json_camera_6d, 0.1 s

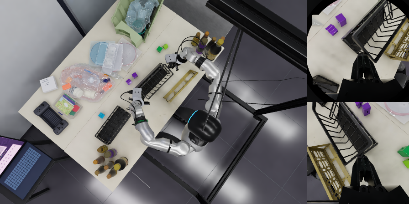R 97 -214 1360, -56 36 74, -22 -93 29, 0. L -67 -34 1338, 20 -42 88, 98 3 -21, 0. Camera 1410, 0 -16 -99
{"right": {"position": [0.097, -0.214, 1.360], "rotation": [-0.796, 0.000, -0.605, -0.221, -0.931, 0.290], "gripper": 0.000}, "left": {"position": [-0.067, -0.034, 1.338], "rotation": [-0.063, -0.906, -0.420, 0.978, 0.028, -0.207], "gripper": 0.000}}

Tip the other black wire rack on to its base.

{"right": {"position": [0.076, -0.199, 1.358], "rotation": [-0.771, 0.031, -0.636, -0.306, -0.894, 0.328], "gripper": 0.000}, "left": {"position": [-0.046, -0.057, 1.335], "rotation": [-0.045, -0.891, -0.452, 0.951, 0.101, -0.293], "gripper": 0.000}}
